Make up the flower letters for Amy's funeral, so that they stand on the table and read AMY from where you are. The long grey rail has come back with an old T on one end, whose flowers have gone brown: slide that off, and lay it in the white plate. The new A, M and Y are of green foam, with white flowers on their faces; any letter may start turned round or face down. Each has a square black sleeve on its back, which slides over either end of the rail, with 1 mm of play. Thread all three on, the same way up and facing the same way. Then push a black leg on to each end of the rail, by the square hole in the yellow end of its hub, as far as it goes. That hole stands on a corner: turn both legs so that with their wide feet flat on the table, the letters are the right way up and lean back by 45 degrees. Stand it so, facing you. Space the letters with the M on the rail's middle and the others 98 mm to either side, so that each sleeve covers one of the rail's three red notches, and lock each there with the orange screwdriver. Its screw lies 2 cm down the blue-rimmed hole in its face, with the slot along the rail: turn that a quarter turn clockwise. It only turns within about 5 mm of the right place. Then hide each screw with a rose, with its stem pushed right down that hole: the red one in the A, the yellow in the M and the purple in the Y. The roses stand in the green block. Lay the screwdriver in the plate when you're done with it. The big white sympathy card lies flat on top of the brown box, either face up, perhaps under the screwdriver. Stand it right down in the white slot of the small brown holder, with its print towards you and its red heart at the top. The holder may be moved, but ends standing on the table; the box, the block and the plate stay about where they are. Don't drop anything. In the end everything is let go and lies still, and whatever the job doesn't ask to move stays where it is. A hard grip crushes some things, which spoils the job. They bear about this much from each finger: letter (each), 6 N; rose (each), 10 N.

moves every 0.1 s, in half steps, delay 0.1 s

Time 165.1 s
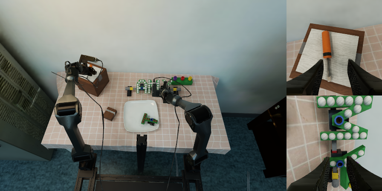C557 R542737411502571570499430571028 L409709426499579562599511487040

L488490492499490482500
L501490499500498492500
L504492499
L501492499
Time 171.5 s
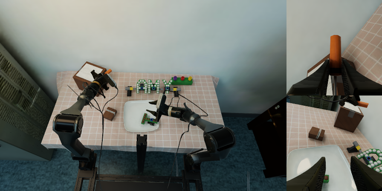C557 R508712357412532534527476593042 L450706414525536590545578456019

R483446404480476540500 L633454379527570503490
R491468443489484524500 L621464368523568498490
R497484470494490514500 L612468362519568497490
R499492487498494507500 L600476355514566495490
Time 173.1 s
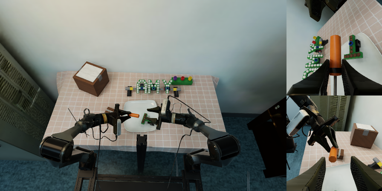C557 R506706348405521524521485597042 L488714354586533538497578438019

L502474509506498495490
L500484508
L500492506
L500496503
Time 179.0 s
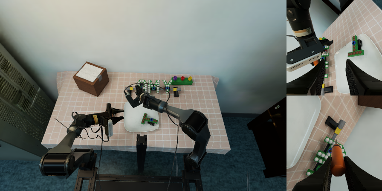C557 R502719397490569571436441549020 L479707351587531540500580440034

R533512530504504453490
R519516518501504475490
R511512509501504486490
R508506503499504493490
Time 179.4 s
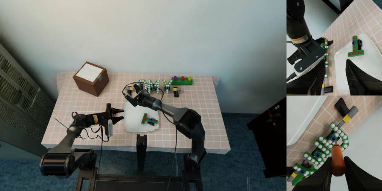C557 R503720399498569572428449547020 L479707351587531540500580440034

R507504502500504494490
R507506502500504494490
R507506502499506496490
R507504502500506497490
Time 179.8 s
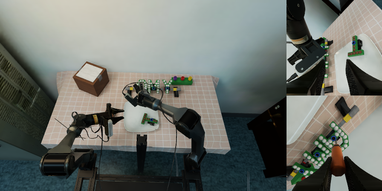C557 R504720400500569572428450548020 L479707351587531540499580440034

R504502502
hold
hold
hold
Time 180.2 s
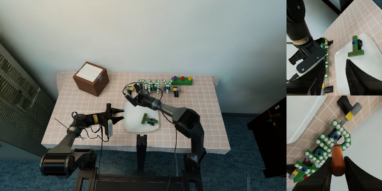C557 R505720400502569572428450549020 L479707351587531540499580440034

hold
R494508503499502501490
R491516508499504501490
R492518510
R495516510499504501490
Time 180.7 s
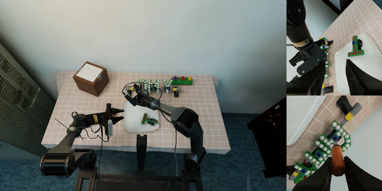C557 R504722401503569572429450550020 L479707351587531540499580440034

R498508507
R501502504
R503500503
hold
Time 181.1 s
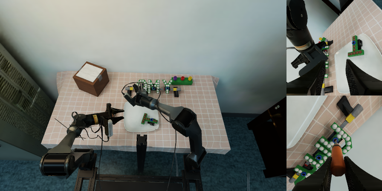C557 R504723402503570572430450551020 L479707351587531540499580440034

hold
hold
hold
R504502504
R505502506
R504502504
R503502503
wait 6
R500506506
R500512508499500499490
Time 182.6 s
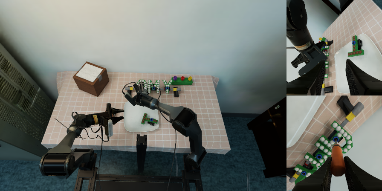C557 R504724402504570572430450552020 L479707351587531540499580440034

R499512511
R495508513
R494502508
R494500508
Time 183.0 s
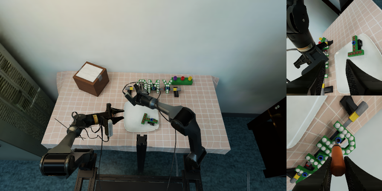C557 R505725403505570571430452553020 L479707351587531540499580440034

R494500505
R494500505
R496500504
R496500504
R496500504
R494502503
R496502501
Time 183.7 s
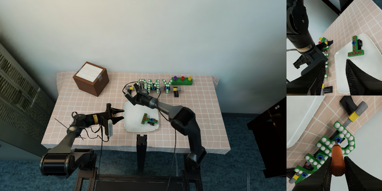C557 R505725404505570571430451552020 L479707351587531540499580440034

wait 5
R498490491499502501490
R495478483
R493482490497502503490
R496488496496504504490
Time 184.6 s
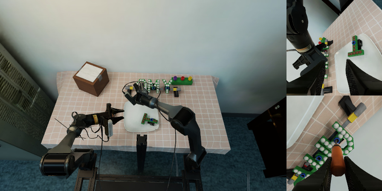C557 R503724404503570571430450551020 L479707351587531540499580440034

R500490497498504504490
R504494496
R506496495
R506496495
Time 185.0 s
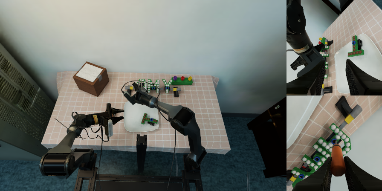C557 R503724404502570571431450552020 L479707351587531540499580440034

R506496495
R506494495
R506494495
R504494496
R504494496
R503494497
R501494499
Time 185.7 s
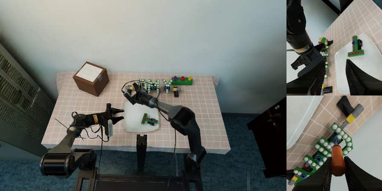C557 R503724404504571571431450553020 L479707351587531540499580440034

R500494500
R499496499
hold
hold
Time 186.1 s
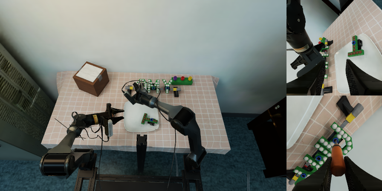C557 R503724404503571571432450553020 L479707351587531540499580440034

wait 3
R500500500499502499490
R501500501500504497490
hold
hold
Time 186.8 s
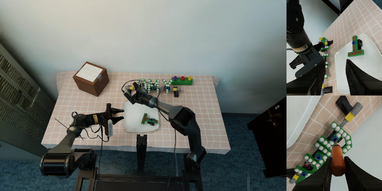C557 R503723404504570571432450554020 L479707351587531540499580440034

R500506500
R500506500
R500506500
R500504503
hold
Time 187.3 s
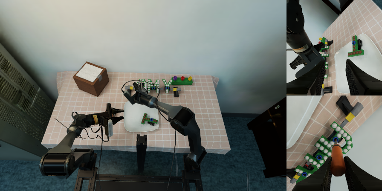C557 R503723404505571571432450554020 L479707351587531540499580440034

hold
hold
R503498500501498499490
hold
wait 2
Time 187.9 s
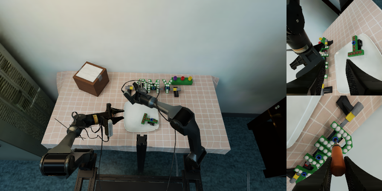C557 R503723404505570571432450554020 L479707351587531540499580440034

hold
R503504503
R501506507
R501508510
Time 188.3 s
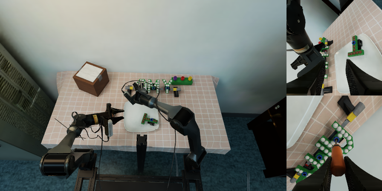C557 R504724404506570571431451554020 L479707351587531540499580440034

R499510511
R498510510
R497508508
R495504507
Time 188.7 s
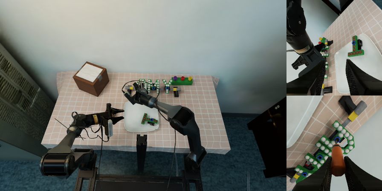C557 R504725404506570571431452554020 L479707351587531540499580440034

R495504507
R495502507
R494502505
R496502504
R496502504
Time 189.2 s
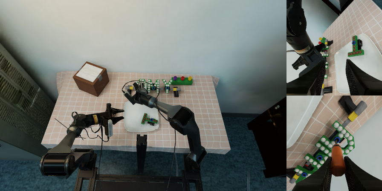C557 R504725405506570571431451554020 L479707351587531540499580440034

R496502504
hold
hold
hold
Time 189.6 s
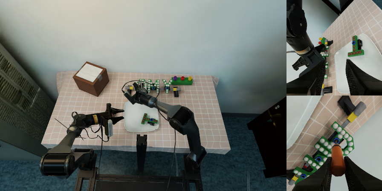C557 R504725405505570571431451554020 L479707351587531540499580440034

hold
R501488489
R500478479
R501482486500500503490
R502490493
R503498494
R505500493
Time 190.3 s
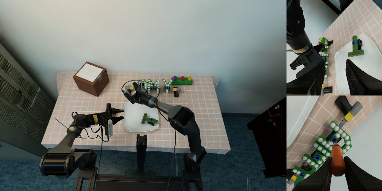C557 R503724405504570572432450553020 L479707351587531540499580440034

R503500492
R503500492
R505500493
R503498494
R502498496
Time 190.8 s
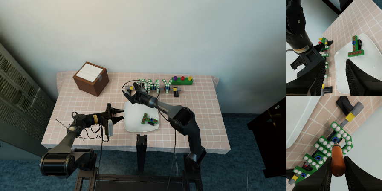C557 R503724404504570571432450553020 L479707351587531540499580440034

hold
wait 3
R500500497
R499500496500500497490
hold
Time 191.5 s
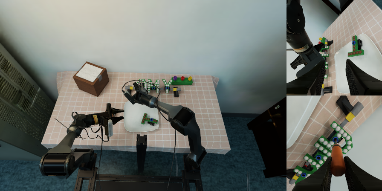C557 R504724404504570571432450553020 L479707351587531540499580440034

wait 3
R498502504
R498506510
R498508513
R498512515
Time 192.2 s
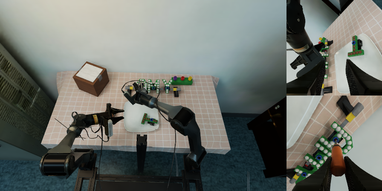C557 R503724404504570571432450554020 L479707351587531540499580440034

R498512513
R500510508
R501506510
R501506510
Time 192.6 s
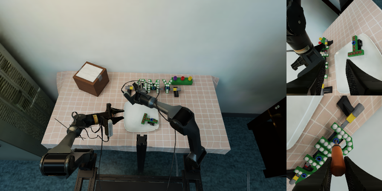C557 R503724404505570571432450554020 L479707351587531540499580440034

R501506510
R501506507
R501504507
R498502504
hold
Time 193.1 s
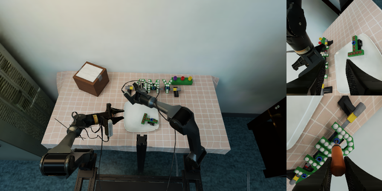C557 R504725405506571571432451554020 L479707351587531540499580440034

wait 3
R498490491
R498480483
R499484490
R502490496
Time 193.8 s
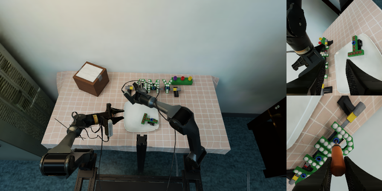C557 R503724405505570571431451553020 L479707351587531540499580440034

R502494496
R502494496
R502494496
R502494496
R503494494
R503494494
R503496494
R502496496
R500496497
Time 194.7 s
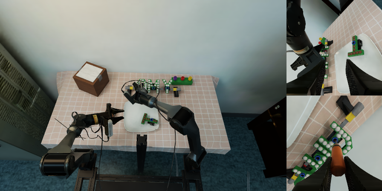C557 R503724405505570571431451553020 L479707351587531540499580440034

R500498497
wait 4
R502500496500502500490
R502500493
R502500493
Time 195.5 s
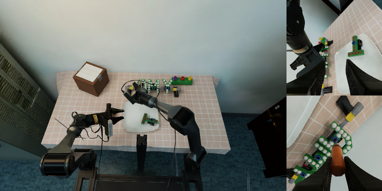C557 R503723404505570571432450553020 L479707351587531540499580440034

R502502496
R503504497
R503506497
R504506499
R504506499
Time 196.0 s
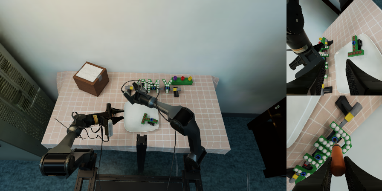C557 R503723404505570571432450554020 L479707351587531540499580440034

R503504500
hold
hold
R500504506500502500490
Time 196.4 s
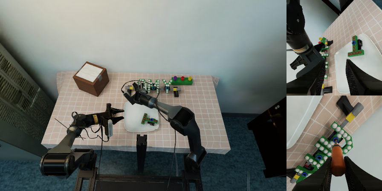C557 R503724403505570571432450554020 L479707351587531540499580440034

R501508510
R501512513
R501514516
R498512513
R498508513
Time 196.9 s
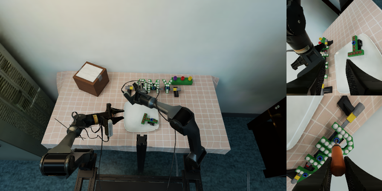C557 R504725404506571570433451555020 L479707351587531540499580440034

R499504511
R498504510
R498504510
R498504510
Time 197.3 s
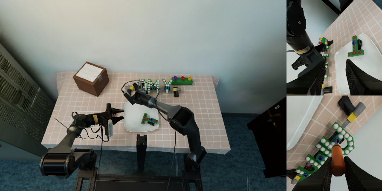C557 R503725404506571571433451555020 L479707351587531540499580440034

R500504508
R500502506
hold
hold
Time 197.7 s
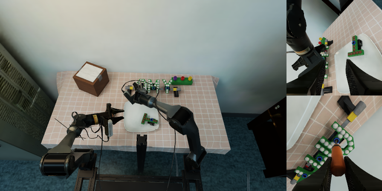C557 R504725405507570571433451555020 L479707351587531540499580440034

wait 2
R498504504
R498508510
R498510513
R498512513
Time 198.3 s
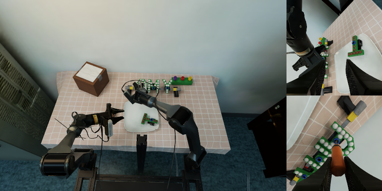C557 R504727406506570571433451555020 L479707351587531540499580440034

R500506508
R498502504
hold
hold
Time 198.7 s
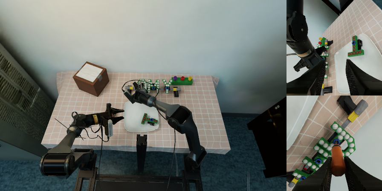C557 R504727407506570571433451555020 L479707351587531540499580440034

hold
R506502503501492504490
R512504508502486509490
R510504505504486507490
R503500503503490506490
R493496498501494504490
